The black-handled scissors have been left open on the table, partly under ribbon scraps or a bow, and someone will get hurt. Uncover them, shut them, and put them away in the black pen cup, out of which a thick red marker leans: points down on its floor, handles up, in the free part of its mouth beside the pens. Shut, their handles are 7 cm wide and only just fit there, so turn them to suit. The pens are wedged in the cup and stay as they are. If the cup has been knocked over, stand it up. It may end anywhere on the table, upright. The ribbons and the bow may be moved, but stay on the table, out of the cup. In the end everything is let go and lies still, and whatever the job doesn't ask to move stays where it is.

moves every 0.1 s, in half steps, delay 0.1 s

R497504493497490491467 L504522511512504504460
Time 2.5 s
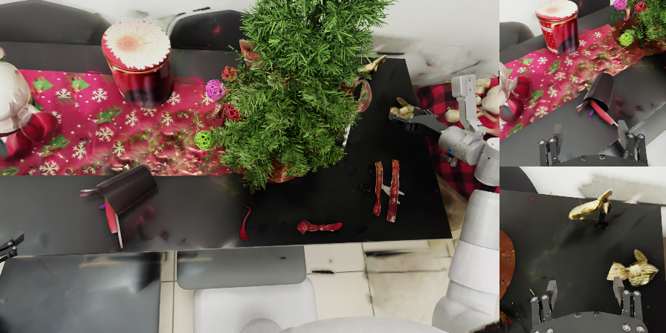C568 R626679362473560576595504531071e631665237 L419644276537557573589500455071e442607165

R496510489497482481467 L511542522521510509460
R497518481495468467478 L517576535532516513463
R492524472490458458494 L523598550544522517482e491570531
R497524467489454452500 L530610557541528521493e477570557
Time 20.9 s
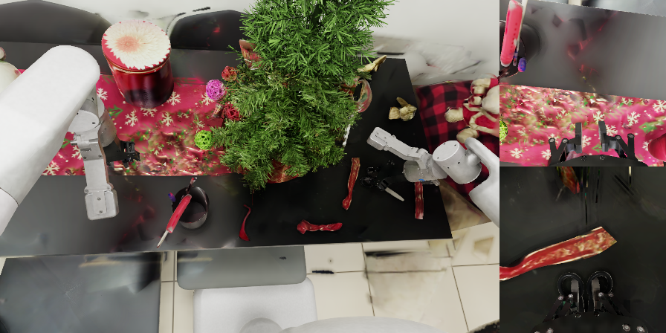C568 R615715328473594518554499584017e667629246 L454670313500600500403500477021e432585241

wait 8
R499476496
R497452491500498502490
R466428472504486511490
R437420452510476516490
R415434432511468522490
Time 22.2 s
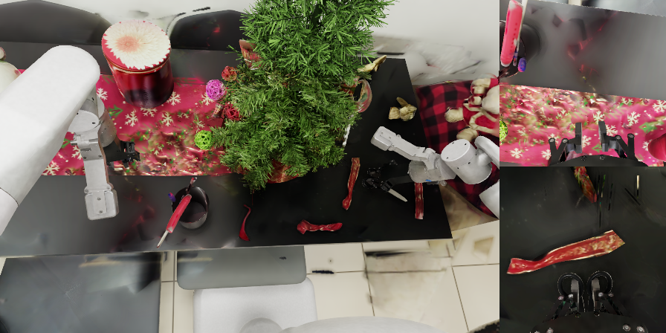C568 R608703322465592517547501588017e670625243 L454670313500600500403500477021e432585241

R407448423510464524490
R401456424512472528490
R396454429513480530490
R391458434513492534490
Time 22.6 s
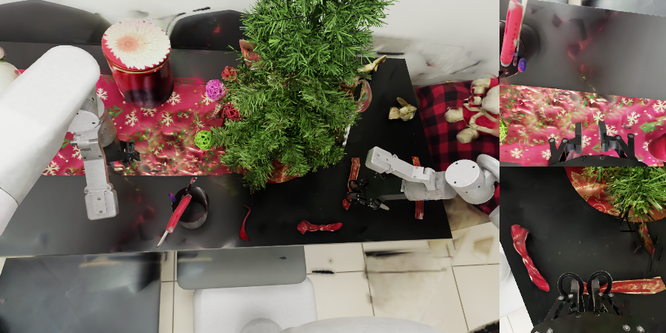C568 R589694309447583516529500596017e674622237 L454670313500600500403500477021e432585241

R384458441514500539490
R381462447512508540490e495532469
R378462451510512542490e486552472
R372460454508508540490
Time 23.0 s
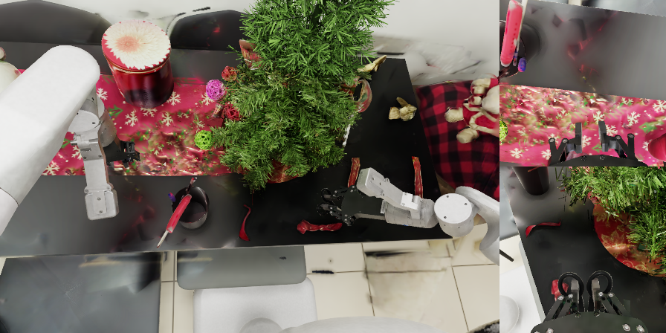C568 R566685300427563526532497595017e674625232 L454670313500600500403500477021e432585241

R368456461509504536490
R370448476507500531490
R373444482506498527490
R392446493507496521490
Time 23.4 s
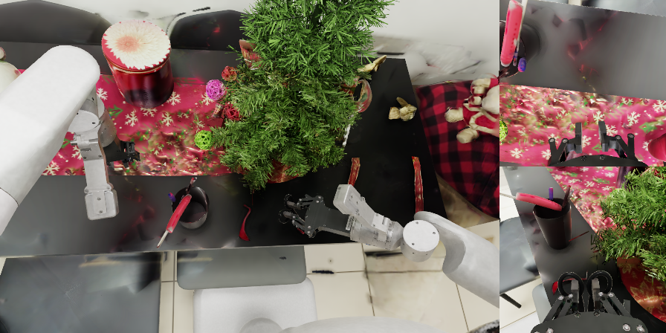C568 R541677293416544532535499594017e666640231 L454670313500600500403500477021e432585241

R408452496505494517490e436564520
R435466502504496511490e449546514
R453472501503498509490
R477486503
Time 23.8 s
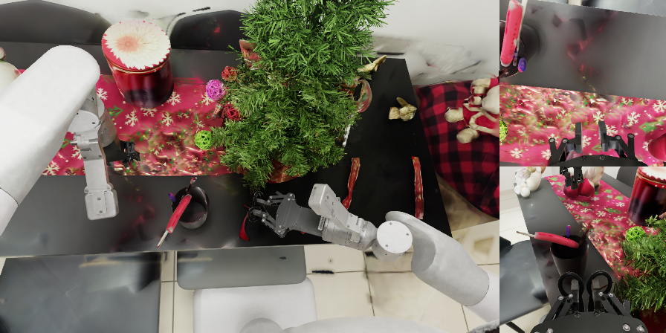C568 R524670292411534531532500595017e655651235 L454670313500600500403500477021e432585241

R491494503
hold
R502498502
R500496502
